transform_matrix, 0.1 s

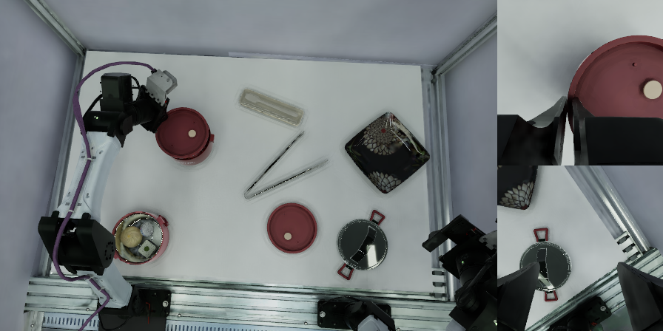R 200 -449 255, 51 -37 -78, -58 -81 0, 89. L 512 251 135, 51 -42 -76, -62 -79 2, 8. Camera 197 -1 1009, 21 1 -98, 6 -100 0
right matrix: 0.632 -0.581 0.513 0.200 -0.450 -0.814 -0.367 -0.449 0.631 0.001 -0.776 0.255; gripper: 0.089
left matrix: 0.604 -0.616 0.505 0.512 -0.454 -0.787 -0.418 0.251 0.655 0.023 -0.755 0.135; gripper: 0.008

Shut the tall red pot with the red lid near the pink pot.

right gripper: 0.090
left matrix: 0.592 -0.638 0.492 0.513 -0.465 -0.769 -0.438 0.248 0.658 0.031 -0.752 0.126; gripper: 0.000
